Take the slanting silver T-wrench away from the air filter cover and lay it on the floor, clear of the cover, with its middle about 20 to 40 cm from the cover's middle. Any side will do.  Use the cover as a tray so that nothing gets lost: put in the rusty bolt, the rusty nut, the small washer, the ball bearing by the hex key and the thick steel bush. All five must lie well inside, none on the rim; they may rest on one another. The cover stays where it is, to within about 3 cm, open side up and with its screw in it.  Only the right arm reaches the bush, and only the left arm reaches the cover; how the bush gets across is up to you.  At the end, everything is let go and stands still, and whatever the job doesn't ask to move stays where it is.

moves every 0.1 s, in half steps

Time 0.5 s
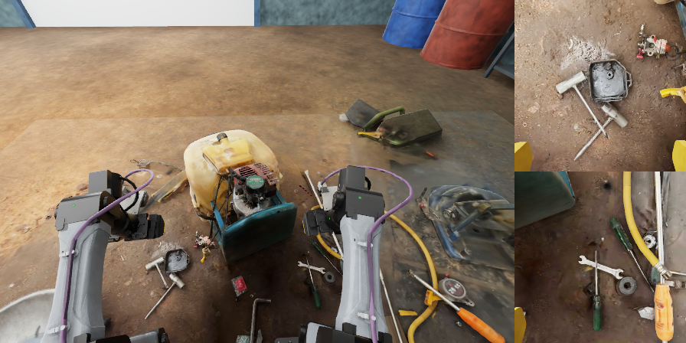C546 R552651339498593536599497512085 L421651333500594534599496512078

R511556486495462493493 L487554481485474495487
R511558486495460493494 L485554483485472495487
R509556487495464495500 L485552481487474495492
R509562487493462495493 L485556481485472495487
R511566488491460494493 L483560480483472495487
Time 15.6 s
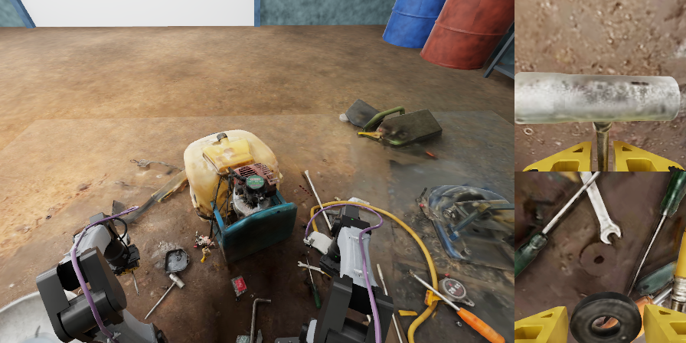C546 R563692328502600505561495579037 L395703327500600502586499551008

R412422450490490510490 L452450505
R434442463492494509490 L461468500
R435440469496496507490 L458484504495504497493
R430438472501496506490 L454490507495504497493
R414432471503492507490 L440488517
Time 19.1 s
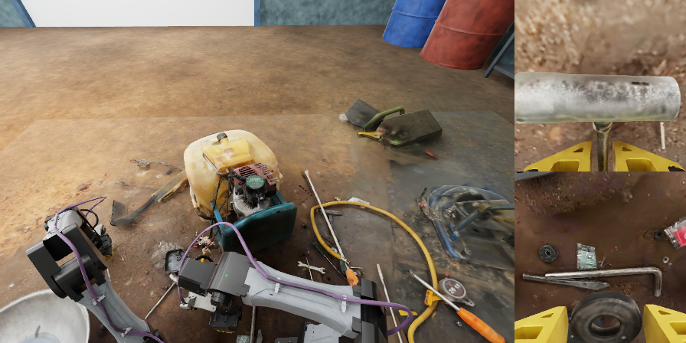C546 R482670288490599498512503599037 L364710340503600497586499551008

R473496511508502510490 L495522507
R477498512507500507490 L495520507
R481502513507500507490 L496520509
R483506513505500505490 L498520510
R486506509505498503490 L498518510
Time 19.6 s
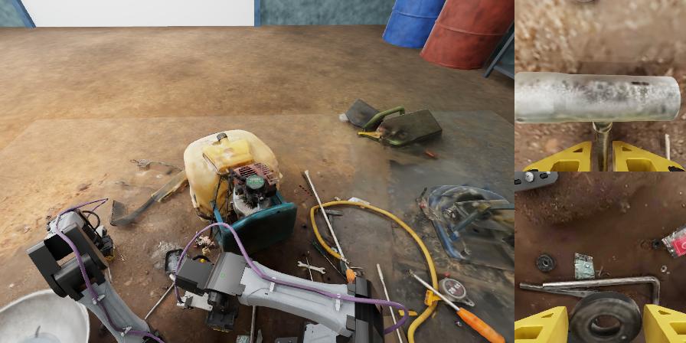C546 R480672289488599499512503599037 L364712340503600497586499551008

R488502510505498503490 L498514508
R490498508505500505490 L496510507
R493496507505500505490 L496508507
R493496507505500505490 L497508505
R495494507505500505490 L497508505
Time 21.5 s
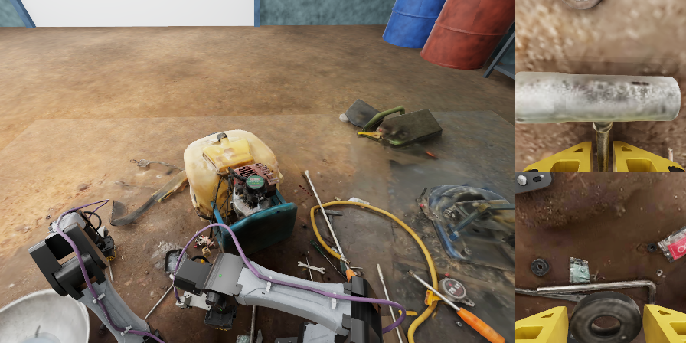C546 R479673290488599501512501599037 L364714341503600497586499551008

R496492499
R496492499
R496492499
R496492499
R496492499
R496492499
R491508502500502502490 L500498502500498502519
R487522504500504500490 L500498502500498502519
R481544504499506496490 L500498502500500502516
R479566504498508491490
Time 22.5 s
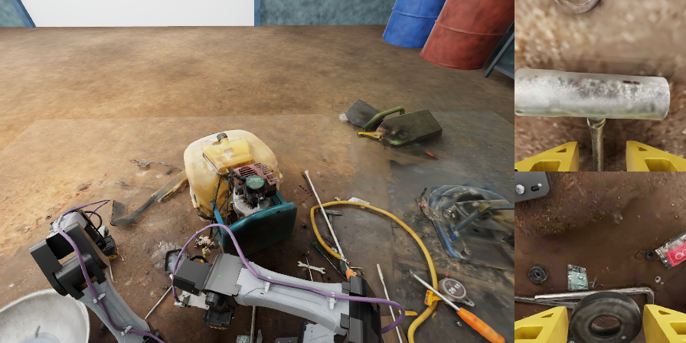C546 R477675291487599502513500599037 L364714341502600498586499552023

R476588506497512485490 L501474494500498500500
R472596507497514485490 L504448491
R477572504498510489490 L504448491
R479558502499510494490 L513424486498486498500
R482550500499508494490 L520402482496476497500
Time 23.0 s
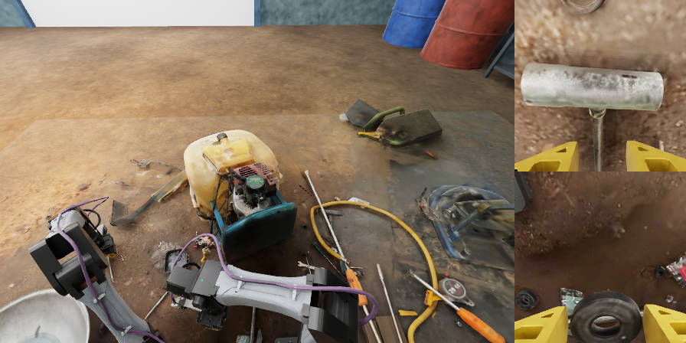C546 R473688293494600501517500598037 L364712341503600497585499553023

R486554499498508491490 L522386482497470495500
R490556498496508489490 L547398470497468495500
R495552497498508489490 L576424458497468495500
R496548497498508491490 L601450444493466493500
R501540496498506491490 L585466453496474491500
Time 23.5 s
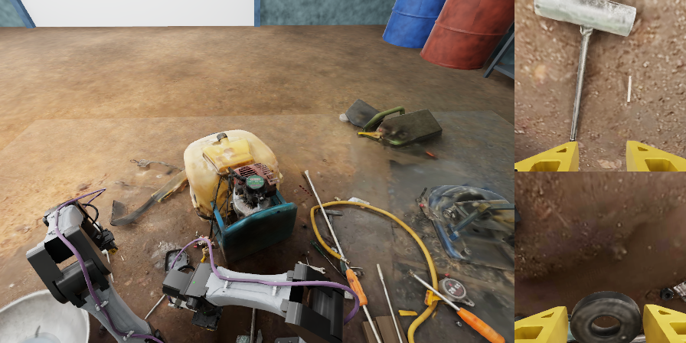C546 R469695294495600501521500598037 L372700337504600495573500568023

R503540496498506491490 L578474458497472493500
R505538497498506491490 L578478456499470494500
R507542497498506489490 L593480453500468492500
R509538496498504489490 L573474470505474497500
R509538496498504491490 L570476475507472497500
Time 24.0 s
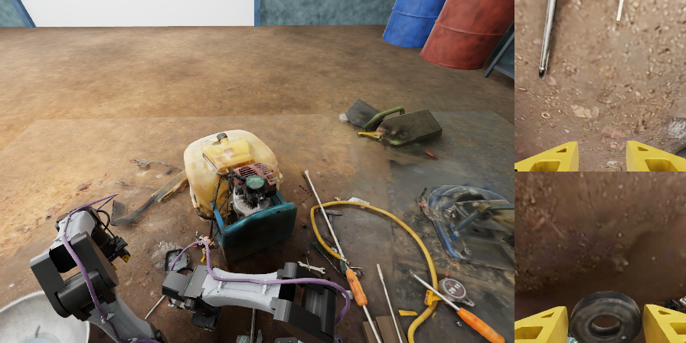C546 R468699294496600501522500598037 L386699330508599491563502577023

R509536496498504491490 L575482472507470497500
R511540496498504491490 L589486464505468495500
R511536496498504491490 L572484474505472495500
R513536496498502491490 L571484473505470495500
R513536498498502491490 L575488470505468495500
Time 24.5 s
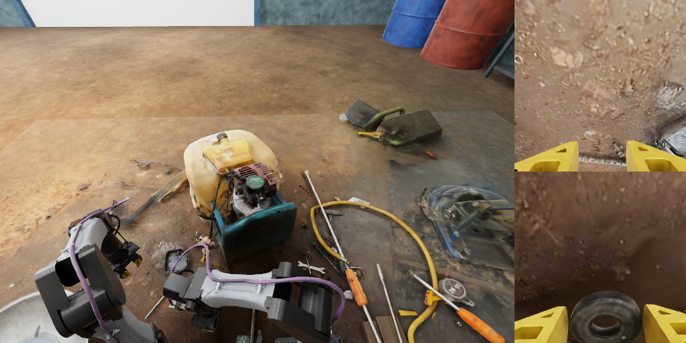C546 R468702294496600501522500598037 L398697325510599492551502586023

R513538498498502491490 L585490462504468493500
R515542499498502491490 L587486464504468493500
R515544499498502491490 L582486465504468493500
R514544501497502493490 L576500468502468492500
R514544501497500493490 L567510470502468492500
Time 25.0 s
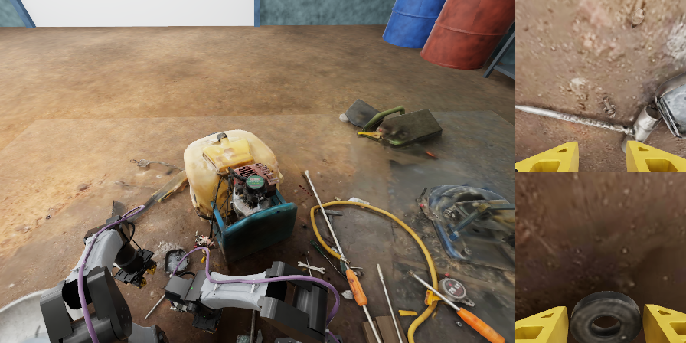C546 R468707294497600500522500598037 L414697318513599493535502594023

R516542503497500493490 L547524481502470492500
R515540505497500493490 L533530490503474495500
R516534503498500491490 L519520498505480495500
R514532501498500491490 L514520501505484495500
R516530501498500491490 L512520500505488495500
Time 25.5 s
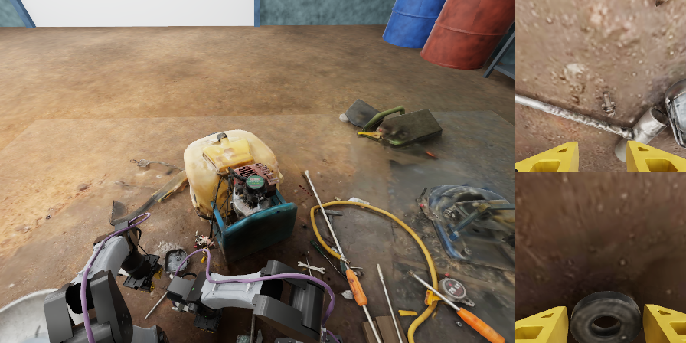C546 R467711295496600501522500598037 L418702317514599495523502597023

R518530502498500491490 L513524496503490495500
R520528500498500491490 L513518494501492494500
R518524500498500491522 L513518494501494494500
R518522500498500491522 L515520495499496494500
R518520500498500491520 L518522491499498494500
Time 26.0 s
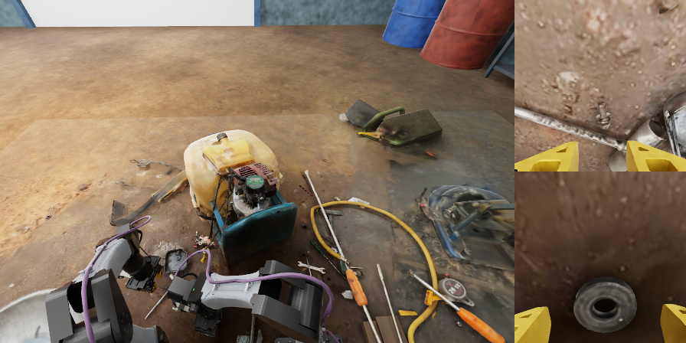C546 R467712295496600501522500598057 L418705317514599496520501598023

R519520498498500491500 L518524491499498494500
R521520498498500489500 L516520491499498494500
R521520498498500489500 L514514493499498494500
R521520498496500489500 L514510493499498494500
R521520498496500489500 L514506491499498494500
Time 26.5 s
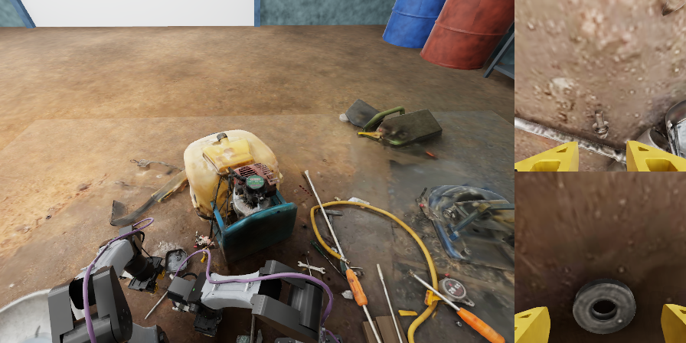C546 R467712296496600501522500598058 L419708318514599497519500598023

R521520498496500489500 L514506489497498493500
R521520498496500491500 L515506487497500493500
R521518498496500491500 L515506487497500493500
R521518496496500491500 L515504487497500493500
R521520496496500491500 L513504486497500493500
R521518496496500491500 L513504486497500493500
R519518496496500491500 L513504486497500493500
R519518496496500491500 L513504486497500493500
R519518496496500491500 L513504486497500493500
R519518496496500491500 L513504486497500493500
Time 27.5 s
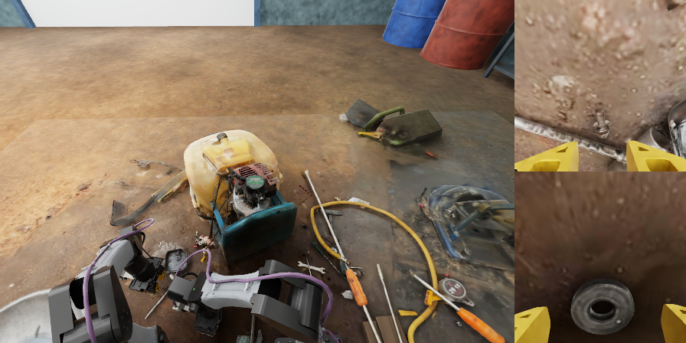C546 R467712296496600501522500598058 L419708317515599497519501598023

R519518496496500491500 L510502490
R519518496498500491500 L505500493
R515512497497500493500 L503498495
R509506498 L503498495
R504502499 L503498495
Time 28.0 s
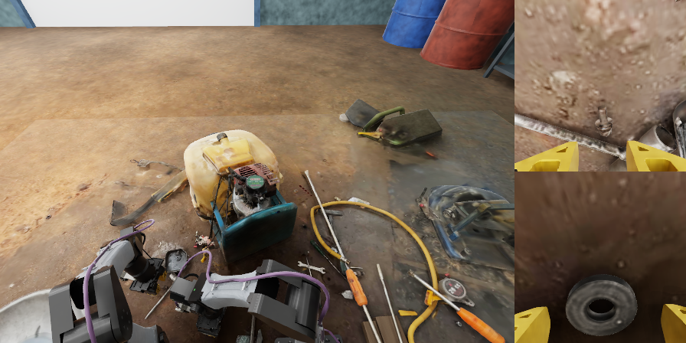C546 R469714296499600500522500598058 L420709317517599496519501598023

R504502499 L503498495
R504502499 L501498494
R504502499 L503498495
R505502497 L503498495
R503502496 L501498494
L501498494
L501498494
L501498494
L501498494
L503504496
L502510498
L502512500
L499516504
L498520508
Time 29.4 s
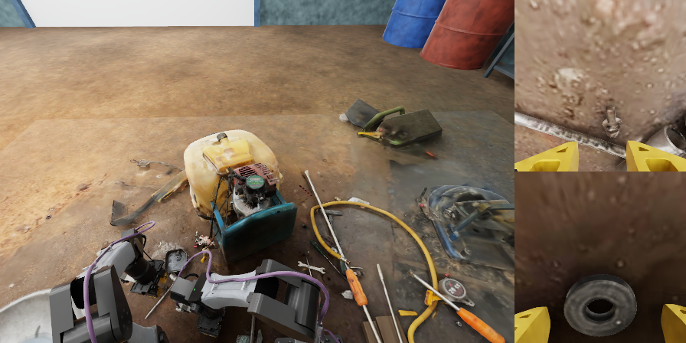C546 R470715296499600500522500598058 L421710315517598495519502598023

L498520510
L498514510
L498508512
L498506512
L498506510
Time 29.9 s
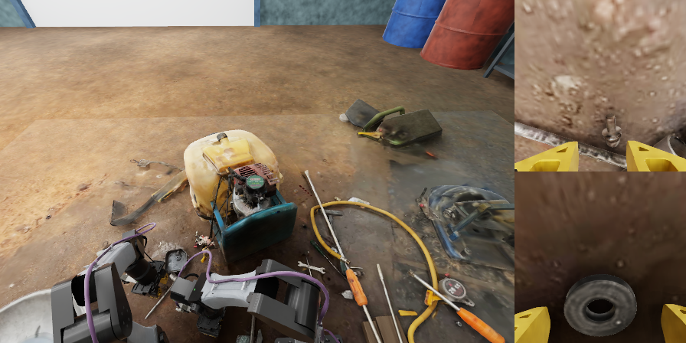C546 R470715296499600500522500598058 L421711315517598495519502598023

L498506508
L498506508
L498506508
L498506508
L498506508
L498506508
L498504508
L498504508
L499504506
L499504506
L499504506
L501502506
L501502506
L501502506
L499502506
L499502504
L499502504
L499502506
R504484501 L501512506
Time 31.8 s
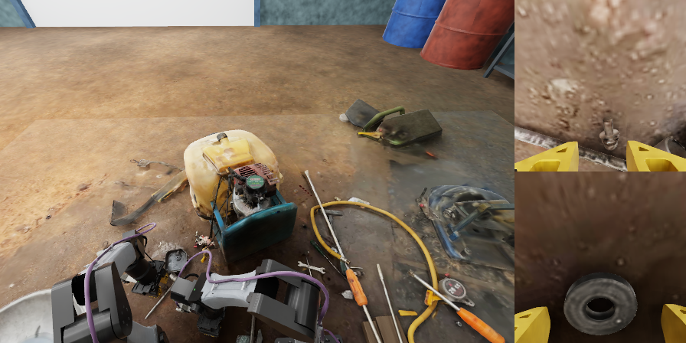C546 R470715295500600500522500598058 L421712316517598495519501598024

R506468499 L502520509
R510442500502506500500 L502524509
R508416502503512505500 L502522509
R503392505504522509500 L500514510
R503382507506528511500 L498508510
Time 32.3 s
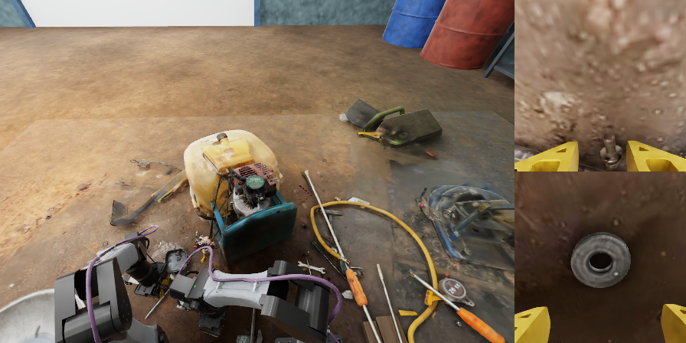C546 R472708295502600499525500597058 L421715316518598495519502598024

R507404507505526507500 L498506510
R522412512505530505500 L498504508504498503476
R535412519505534503500 L501504506502498502476
R533424519505530505500 L501504504502498502489
R541424529507532507500 L500504502500498502489
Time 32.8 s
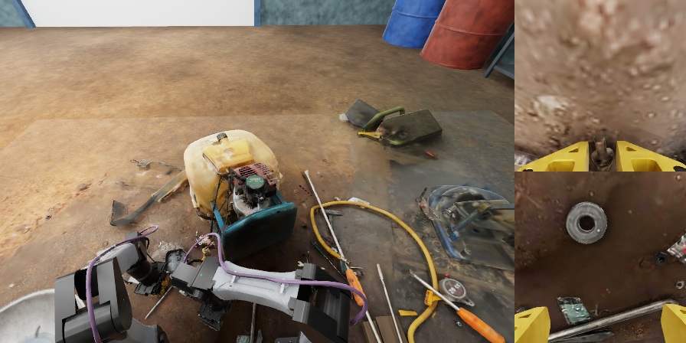C546 R477692296500600500542500591058 L421715316517598496518501598012

R552432535507532507500 L500504502500500502489
R546444534507528505500 L499504504
R554448537509528506500 L502484498
R559454540509528506500 L503462495
R556460538509524506500 L503458495
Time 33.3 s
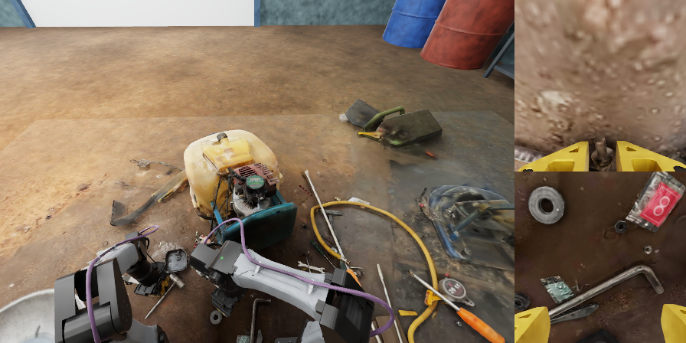C546 R485685302499600501556500583058 L422715316518598495519501598012

R558464536509522506500 L500430498503504505490
R561470530507520504500 L496410507505506507490
R565474533506520501500 L496400507504510509490
R571476532506520501500 L494416529502512511490
R572478528506518501500 L493438546498514512490
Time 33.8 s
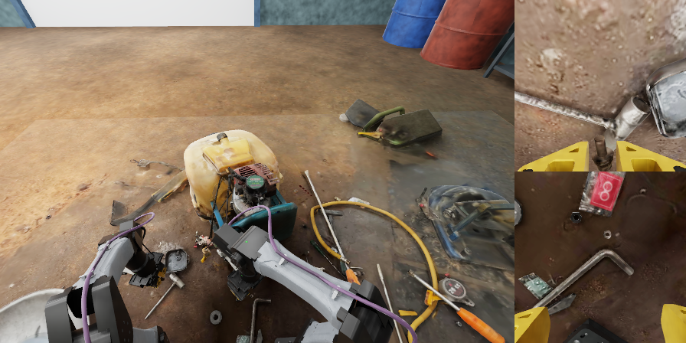C546 R497679310497600504572500569058 L422700320515599500522497597012

R570480526506518501500 L490454559495514513490
R577482525508518502500 L486474569493512513490
R584484527508520502500 L481484574495510515490
R571488520506516501500 L482490558495506513490
R572490518506514501500 L483492554497504514490
